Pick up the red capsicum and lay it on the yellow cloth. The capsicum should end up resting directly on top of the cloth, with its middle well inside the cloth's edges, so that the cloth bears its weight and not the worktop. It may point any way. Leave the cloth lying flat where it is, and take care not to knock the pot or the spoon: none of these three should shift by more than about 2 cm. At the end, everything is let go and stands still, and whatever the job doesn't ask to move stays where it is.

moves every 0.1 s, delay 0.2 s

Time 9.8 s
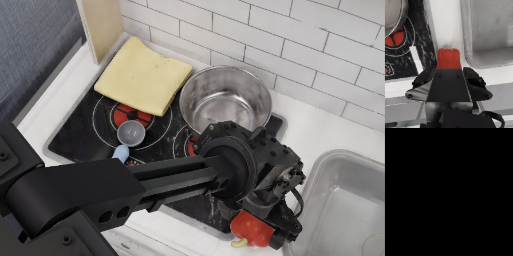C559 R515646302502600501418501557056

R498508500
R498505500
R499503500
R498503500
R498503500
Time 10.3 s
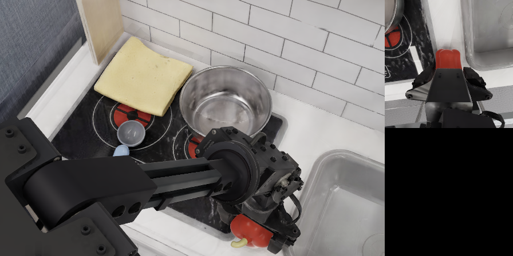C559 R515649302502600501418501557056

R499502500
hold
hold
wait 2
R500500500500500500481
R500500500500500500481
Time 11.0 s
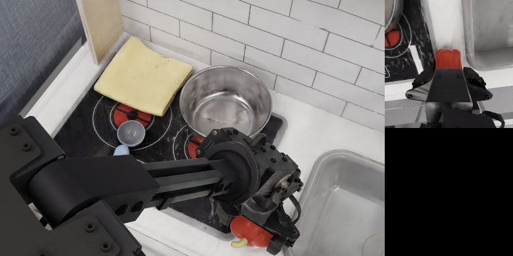C559 R515649301501600500418501557056

R499500500500500501487
R500500500500500501488
R500500500500500500488
hold
hold
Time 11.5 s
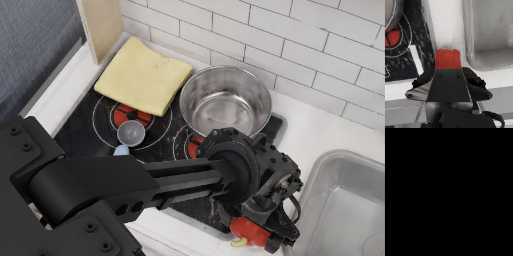C559 R515649301501600500418501557050

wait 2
R500485502
R501470503
R500461507
R501457512502500497490
R501471510503500497490
R501487506502499497490
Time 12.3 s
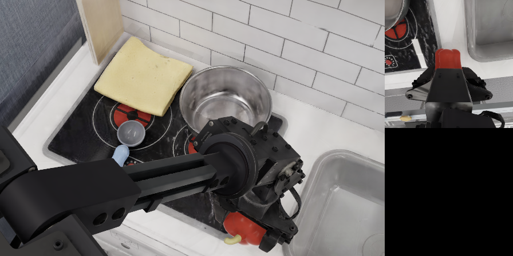C559 R512644300496600497418498557050

R501495502
R501496502
R501496502
R501496501
R501496501
R501497501
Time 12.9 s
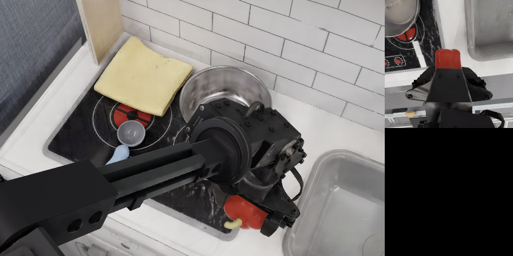C559 R512638302497600499418499557050

hold
hold
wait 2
R492495511
R485490522
R480492531
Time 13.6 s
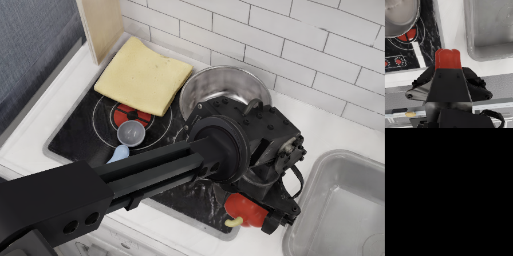C559 R512637303498600499419499558050

R479496534
R480499529
R480501529
R479503531
R481504529
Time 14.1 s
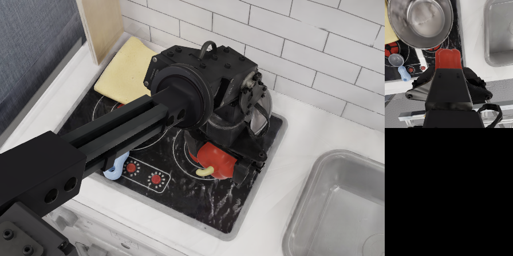C559 R504632317500600501419499559050

R480504529
R479504531
R480504529
R479504529
R479504530
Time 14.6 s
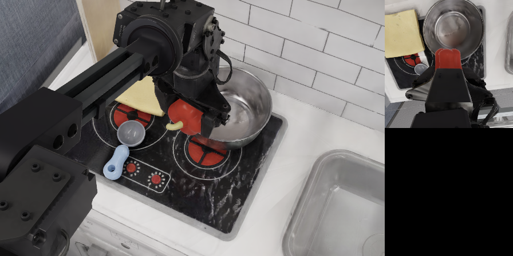C559 R496632331500600501419499558050

R481505529
R480507529
R479509530
R481510528
R483517524
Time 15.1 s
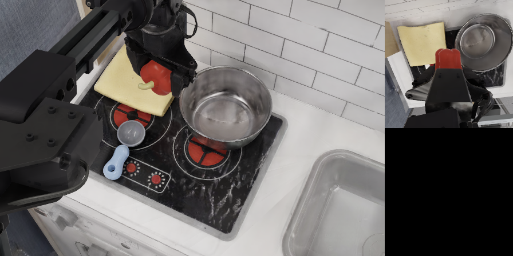C559 R487632345499600501419499558050

R485523520
R488524517
R490520512
R495518507
R498517503
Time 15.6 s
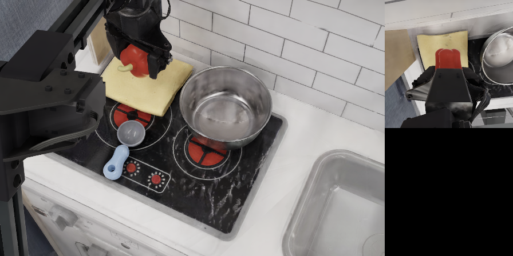C559 R480638355499600499418500557050

R500516500
R500514499
R500513499
R500512499
R500513499
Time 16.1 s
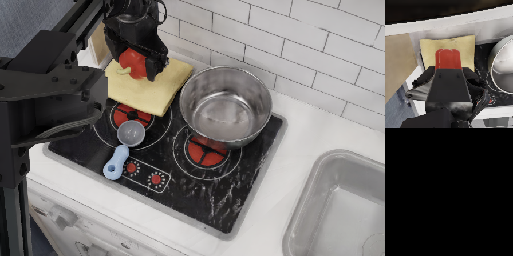C559 R479642358499600500418499557050

R500513499
R500511498
R500507498
R500505498
R500505498
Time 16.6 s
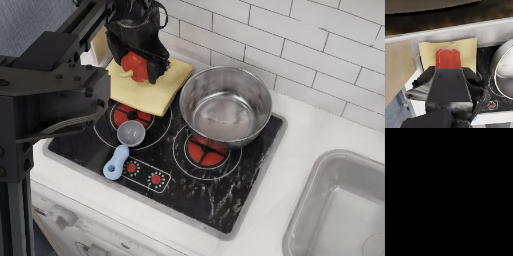C559 R479645359500600501418499557050

R500505498
R500505498
R499505498
R500503499
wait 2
R500501499500500500514
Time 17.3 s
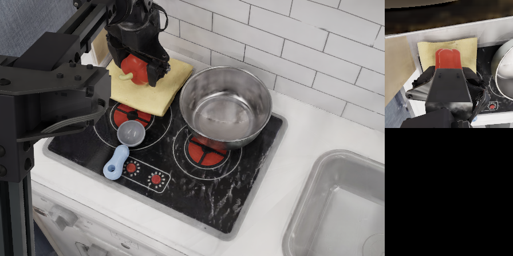C559 R479646358500600501418499557050

R500501499500500500508
R500501500500500500506
hold
hold
hold
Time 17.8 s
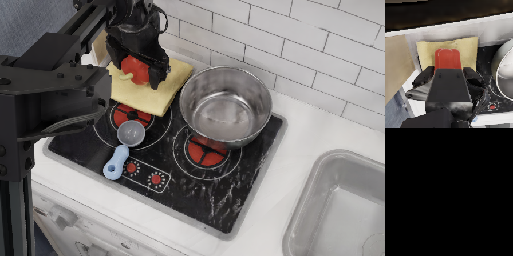C559 R479647358499600500418499557056

R500479500
R500459500
R496463494
R493467491504500500500
R495481492
R497492496
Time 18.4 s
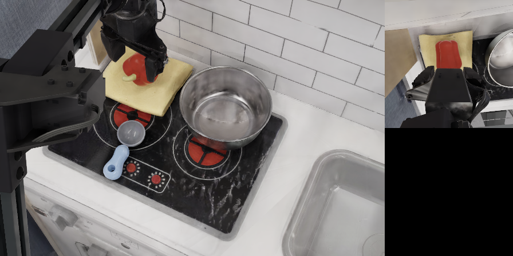C559 R478638356499600499418500557056

R499497499
R499498498
R499499498
R499499499
hold
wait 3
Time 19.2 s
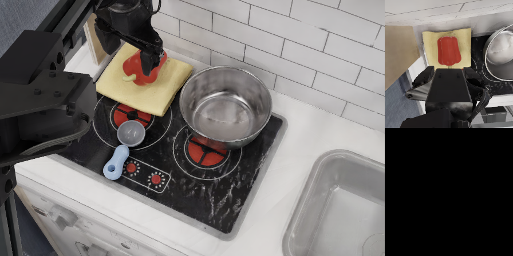C559 R478635355499600500418499557056

hold
hold
hold
hold
hold
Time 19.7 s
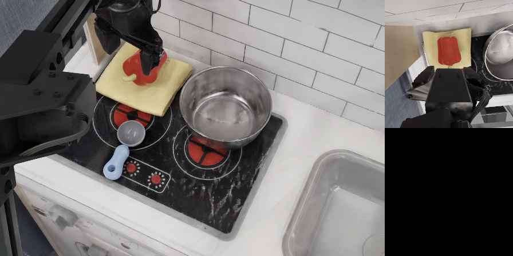C559 R478635355499600500418499557056

hold
hold
hold
hold
hold
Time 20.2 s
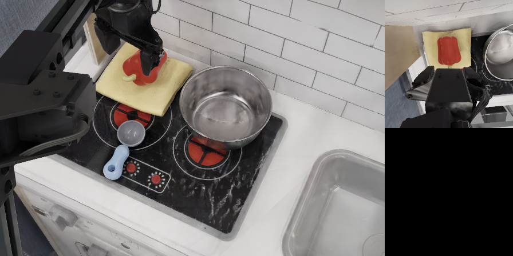C559 R478635355499600500418499557056

hold
hold
hold
hold
hold
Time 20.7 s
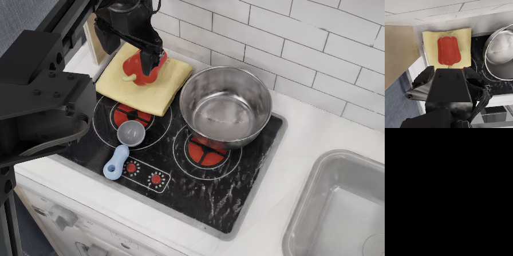C559 R478635355499600500418499557056

done
